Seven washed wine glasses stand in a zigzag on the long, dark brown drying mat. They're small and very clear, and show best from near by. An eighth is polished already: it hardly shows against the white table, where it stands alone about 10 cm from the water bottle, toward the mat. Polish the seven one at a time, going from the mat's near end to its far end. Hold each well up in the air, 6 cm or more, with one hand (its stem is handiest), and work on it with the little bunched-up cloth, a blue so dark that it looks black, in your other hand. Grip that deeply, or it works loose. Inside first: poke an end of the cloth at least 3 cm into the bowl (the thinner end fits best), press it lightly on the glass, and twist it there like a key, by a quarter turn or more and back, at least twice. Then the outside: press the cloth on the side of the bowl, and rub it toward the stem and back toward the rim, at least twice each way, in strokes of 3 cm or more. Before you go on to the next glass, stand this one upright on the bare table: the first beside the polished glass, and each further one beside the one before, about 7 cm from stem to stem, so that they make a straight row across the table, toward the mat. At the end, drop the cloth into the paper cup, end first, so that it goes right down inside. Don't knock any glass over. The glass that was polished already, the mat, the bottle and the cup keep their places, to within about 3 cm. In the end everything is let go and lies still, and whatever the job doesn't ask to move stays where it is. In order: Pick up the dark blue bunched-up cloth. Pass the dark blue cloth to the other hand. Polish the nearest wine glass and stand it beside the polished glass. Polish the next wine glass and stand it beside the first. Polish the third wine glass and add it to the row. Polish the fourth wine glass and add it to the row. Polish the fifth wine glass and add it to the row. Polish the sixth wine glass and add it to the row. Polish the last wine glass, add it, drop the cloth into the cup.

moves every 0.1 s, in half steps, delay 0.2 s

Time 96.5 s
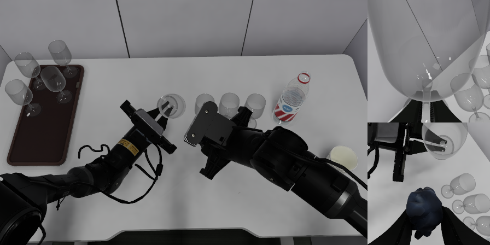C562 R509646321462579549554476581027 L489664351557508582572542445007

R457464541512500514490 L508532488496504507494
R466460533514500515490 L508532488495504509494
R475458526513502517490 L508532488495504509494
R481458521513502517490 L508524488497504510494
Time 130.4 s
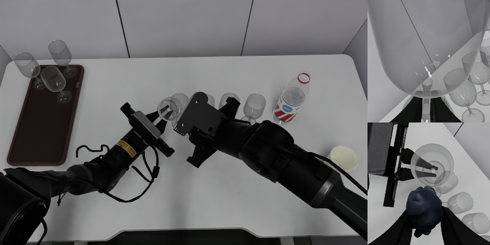C562 R503645327456572554556475579027 L489668351561511578569542441007

R495566522494498494490 L508496496
R491558514494498494490 L507494498
R492530504494498494490 L508494496
R491508495494500494490 L509492497
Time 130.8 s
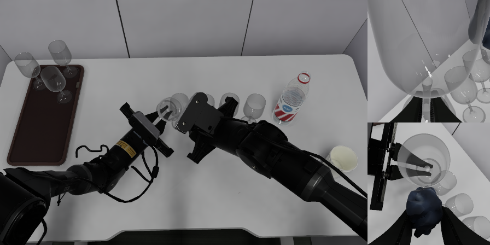C562 R503651332456571555556474578027 L489669351561511579568543441007

R495486484493500496490 L509492497
R500470475493500496490 L509492497
R502458469 L507494498
R501446465 L503496499
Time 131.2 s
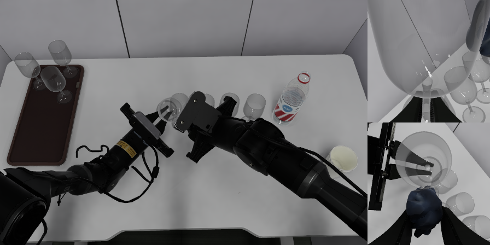C562 R503650331458573553556474579027 L490668350561510578568543441007

R500452468
R498462472
R500498487
R498528499
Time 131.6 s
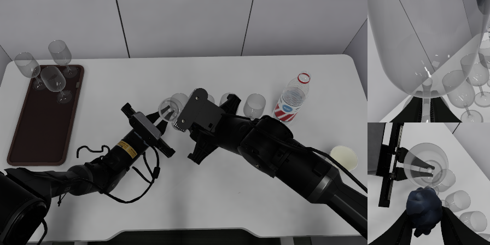C562 R504642327458574553556475579027 L490668350562509578568542440007

R497550510
R497564516
R494572517495498496490 L502494501
R493578521494500494490 L507488498
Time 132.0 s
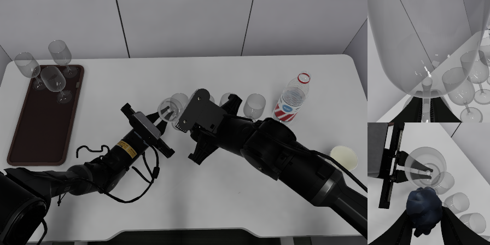C562 R504644328456571555557474578027 L489670351561512578568542440007

R494578519492500491490 L509484497505502497494
R494574517490500491490 L515478492508504496494
R494540504492498491490 L513478494508504496494
R493510496494498494490 L512478495508504496494
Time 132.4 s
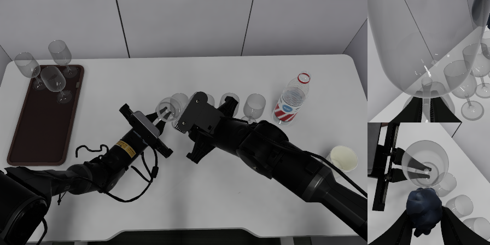C562 R503651331456571555557474578027 L488671351560514579568542440007

R497488484494500494490 L510478495508504496494
R501476477493500496490 L508480496506502496494
R502470473495500496490 L506488496
R502464469 L503496499
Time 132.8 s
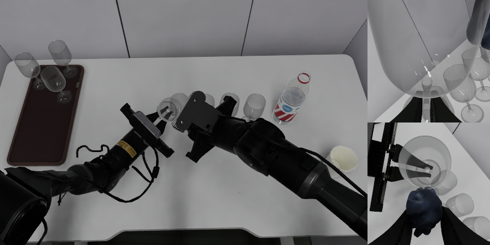C562 R503649331458573554556474579027 L490669351561511578568542441007

R501468471 L497506503
R500472475 L494512504
R498484480 L492514504
R496494486 L492514504
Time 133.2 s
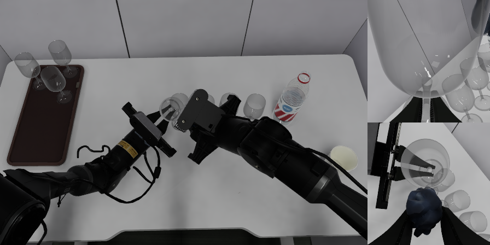C562 R504644328458573554556474578027 L491666350563508578568543441007

R495498490 L492512504
R495500490 L494512504
R495502490 L494510504
R494502492 L495508503
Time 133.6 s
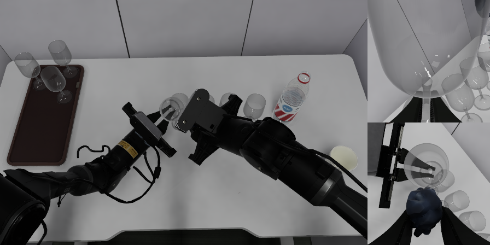C562 R504643327458573554556474578027 L491667350562509578568543440007

R496502492 L495506503
R498504493 L497504501
R497504495
R499506496
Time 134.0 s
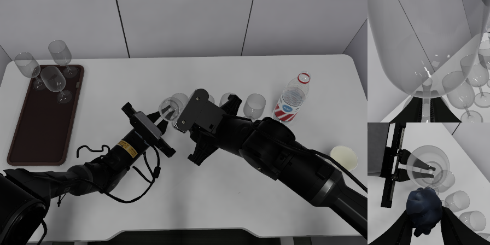C562 R504642327458573554556474579027 L490668350562510578568543440007

R499504497
R499504497
R499504497
R501504498
R500504500
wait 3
R507498492 L491494508
R516494484 L481490513
R540480469 L457516528483488493494
R565472456 L437538540465478485494
R569484461496502494490 L421558550452466474494
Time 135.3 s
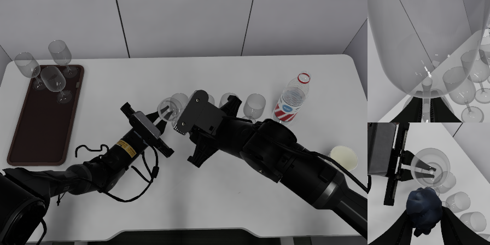C562 R504639324455571555556475579027 L489670351562514577567543439007

R562502470493502489490 L413572554445456468494
R547520486492504487490 L421580555448454464494
R535530495490504486490 L427586556451454463494
R528532498491504489490 L457584555467464471494
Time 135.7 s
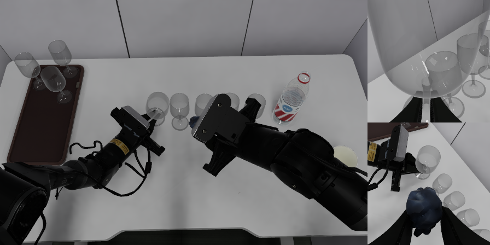C562 R510631318452568555555475579027 L478685356549533581580518443007

R527532500491504489490 L485582554482474477494
R525530500491506489490 L504566547497484484494
R525530500493506489490 L516546543505490485494
R519524500494504492490 L517518537509492486494
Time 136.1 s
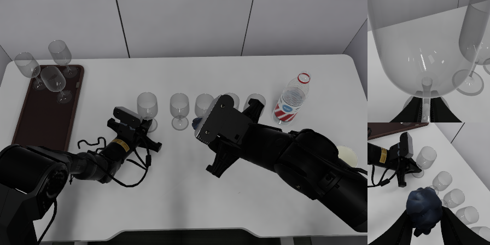C562 R511632318453570554555475580027 L473705361540546579588503453007

R514516502496502494490 L514502534511492487494
R510506503 L510498528508492488494
L505502525506492489494
L500504519502492492494
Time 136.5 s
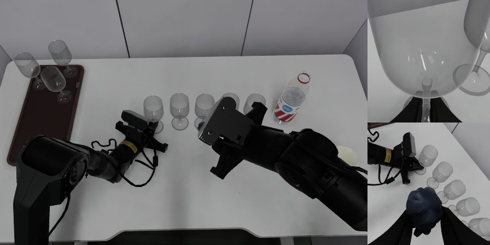C562 R514635318457573553556475579027 L477710364541542581589502454007

L496506513500492494494
L493506510499492496494
L491504508499494496494
L489504507497494495494
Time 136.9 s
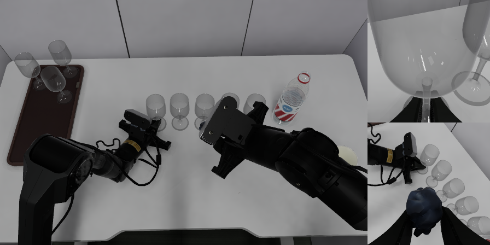C562 R514636318457573553555475579027 L479710366541540582589501455007

L489504507497494495494
L489504507497494495494
L489504507499494497494
L490504505
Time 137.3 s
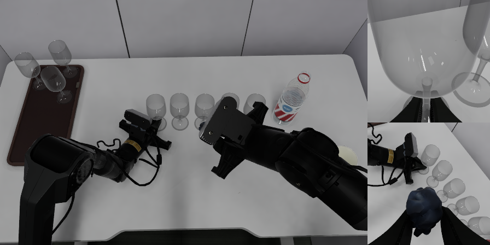C562 R514636318457573553555475580027 L479710366541539582589500455007

L490504505
L491504503
L494504500
L496502499
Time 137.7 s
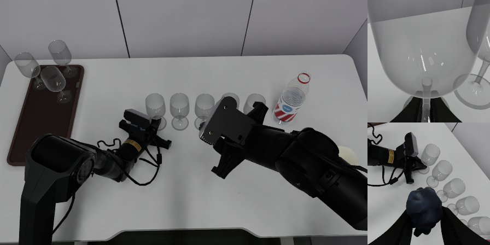C562 R514636318457573553555475580027 L478710367541539583590500456007

L496504499
hold
hold
L498502499498500499530
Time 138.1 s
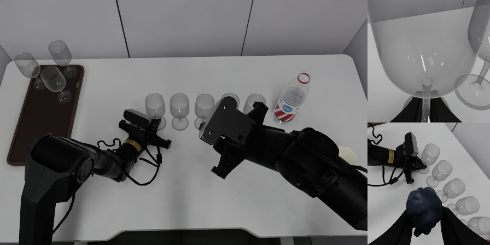C562 R514636318457573553555475580027 L478710367540539583590500457007

L498502499498500499530
L500498500500500500520
L505482504
L506480506506502496500
L504480506505502497500
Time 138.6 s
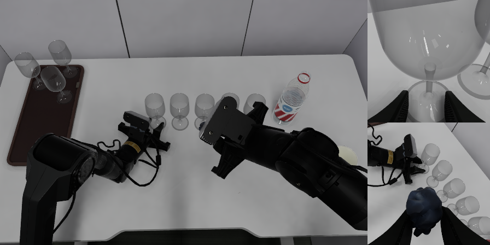C562 R514636318457573553555475580027 L477714366539542582590499457035

L507482504505502497500
L505482504505502497500
L504486501
L500488494
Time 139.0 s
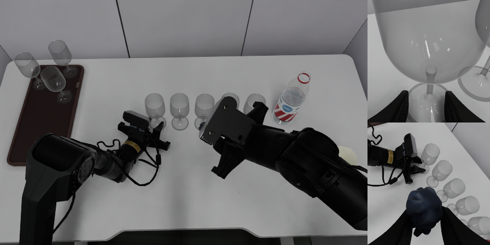C562 R514636318457573553555475580027 L477713366539541582590499457035

L494490486
L483486463
L472482443
L463474421
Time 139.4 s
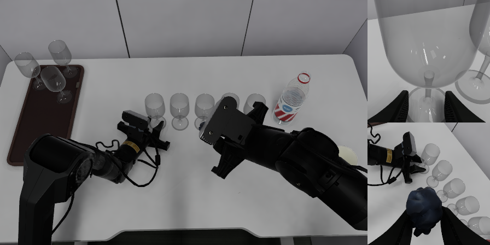C562 R514636318457573553555475580027 L476710364540540582590499457035

L455466410
L426468451502488501500
L397470494503476499500
L371478540503464499500
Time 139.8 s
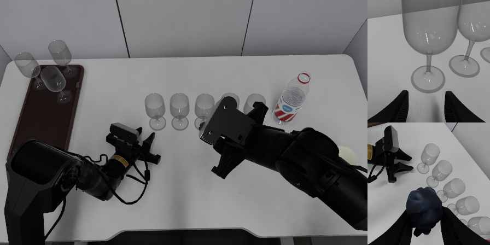C562 R514636318457573553555475580027 L469705351539540583591499458035

L361484560502460501500
L355490565500460500500
L353492564500460500500
L348494554498460499500
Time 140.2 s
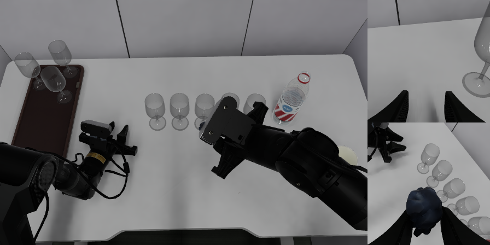C562 R514636318457573553555475580027 L446701359520538590598499479035

L347494545498460499500
L353496532498462499500
L362496525498466499500
L396500515498474499500
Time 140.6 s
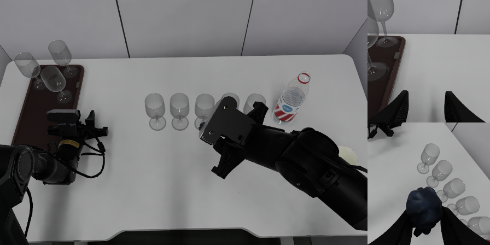C562 R514636318457573553555475580027 L420699367498537593600499502035

L425504510496482499500
L463508505496492499500
L484510503
L496510501
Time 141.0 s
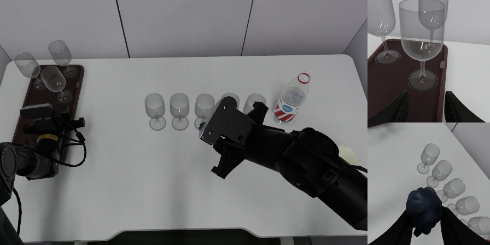C562 R514636318457573553555475580027 L406698369487536592599499514035

L499510502
L499510502
L499510502
L499510502
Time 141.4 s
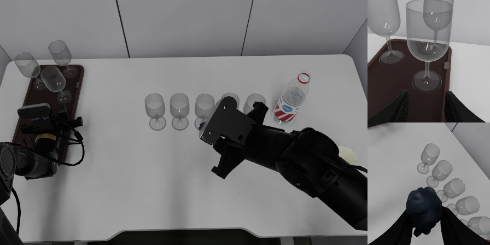C562 R514636318457573553555475580027 L405698369487536592599499515035

L500508500
L500506500
L500504500
hold
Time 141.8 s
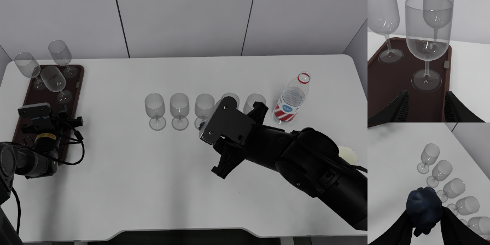C562 R514636318457573553555475580027 L405698370487537592599499514035

hold
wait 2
L498506512
L495510522
L491520548
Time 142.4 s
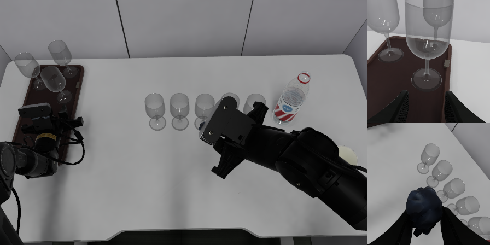C562 R514636318457573553555475580026 L405699370487538592599499514035

L489528566
L489530572
L491528568
L494522553
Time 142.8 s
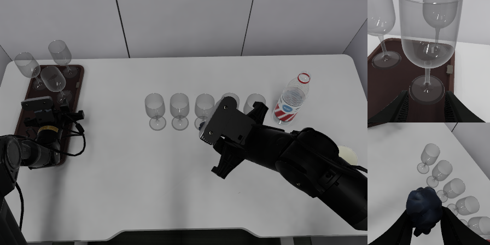C562 R514636318457573553555475580026 L403703380487537592599499514035

L495516541
L498512525
L499506516
L500502506
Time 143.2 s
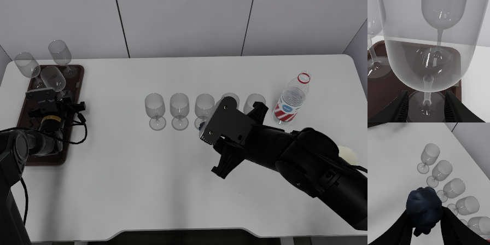C562 R514636318457573553555475580026 L402707388487538592599499515035

hold
hold
hold
L502498501500500500465
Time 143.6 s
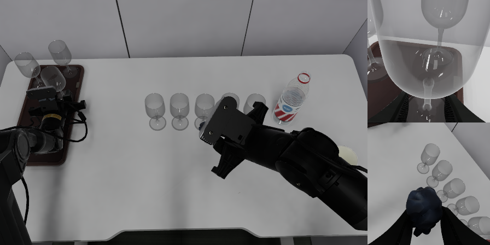C562 R514636318457573553555475580026 L402707388487538592599499515035

L502500501500500500465
L502500501500500500480
L502498501500500500494
L501498503500500500494
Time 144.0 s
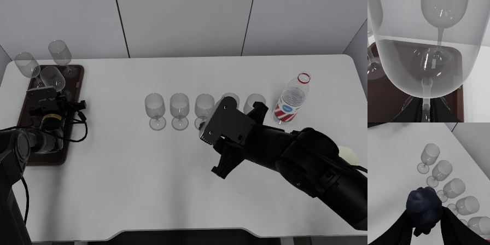C562 R514636318457573553555475580026 L402707388487538591599499515007

L499498502500500500494
L500490500
L501480498
L504450468
L510418438
L522394413503502503494
L533386404504504506494
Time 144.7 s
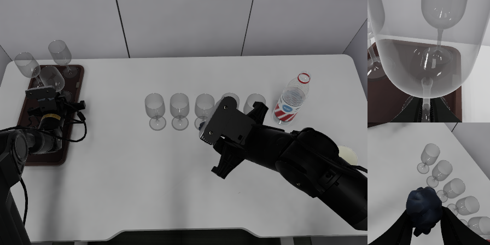C562 R514636318457573553555475580026 L403703384487540591599499515007

L566392420505518518494
L597398439503530528494
L624414467505540537494
L636426481505546542494
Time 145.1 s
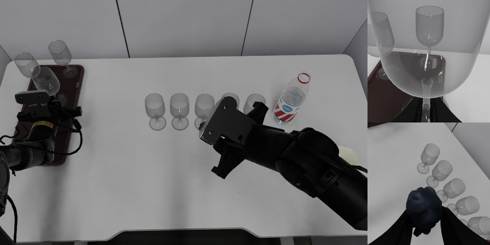C562 R514636318457573553555475580026 L412684371492538592600506506007

L643438485509548545494
L646444484511550545494
R497504503 L647450480514550547494
R494510504 L648452476519552546494
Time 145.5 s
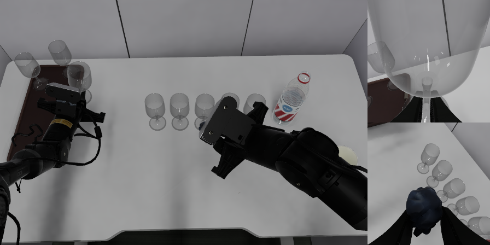C562 R514636318457573553555475580026 L436675368510535593593531478007

R491520510 L649460468521552545494
R487530515 L648468459524552543494
R487532515 L647476449528552543494
R492528512 L644480444531554540494
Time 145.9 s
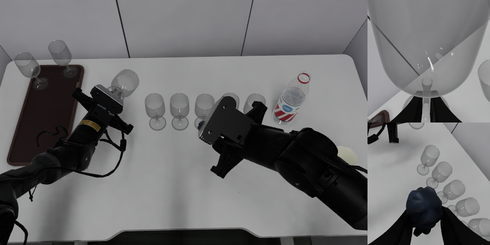C562 R513637319456573553555475580026 L461671363531533589570555455007

R496518507 L625482444531548533494
R497512503 L610490445529542528494
R497510501 L579496458520530521494
R499510502 L552498468517522514494
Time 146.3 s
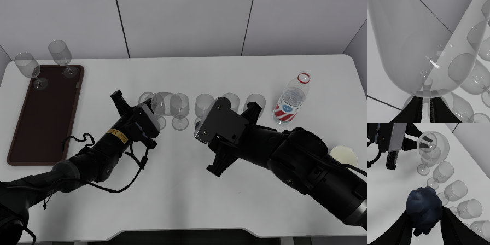C562 R512639320456573553555475580026 L483669354549529582543574448007

R499510502 L526496483511512506494
R499510502 L514496490508506502494
R499508502 L506496494
R499506502 L504498495
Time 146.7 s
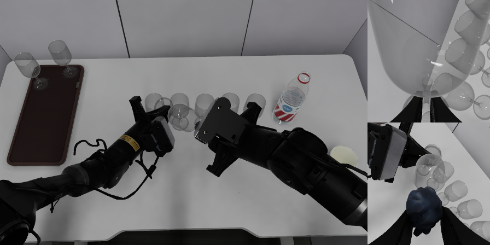C562 R512639321457573553555475580026 L489669351555528579533579449007

L504498495
L503498497
L503498497
hold
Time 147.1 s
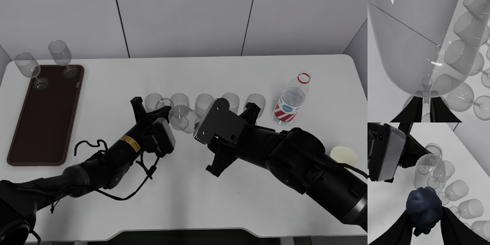C562 R512640321457573553555475580026 L490669350555528579532580449007

hold
hold
hold
hold
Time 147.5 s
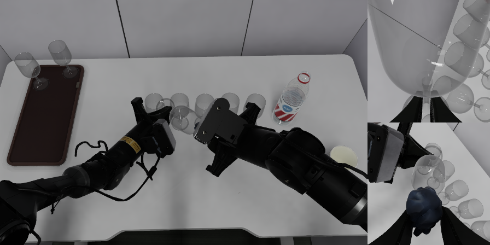C562 R512640321457573553555475580026 L490668350556527579532580450007

R491504510
R483508520
R470522534
R462528545
R466538540
R474542529
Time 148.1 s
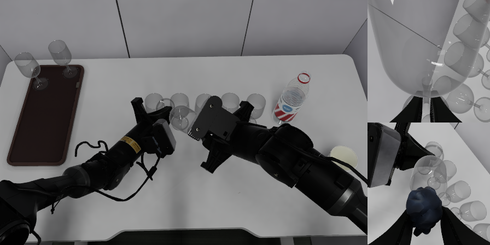C562 R508645325458575552555476580026 L490668350556527579532580450007

R487536513
R499530502
R503516499
R505510497 L499494502
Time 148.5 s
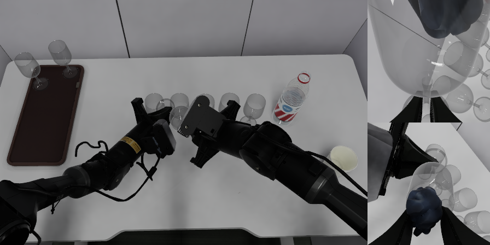C562 R505652328456573552555476580026 L490669350556527579532580450007

R505506497 L499492502
R505504497 L499492502
R506504496 L499492502
R506504496 L499494502
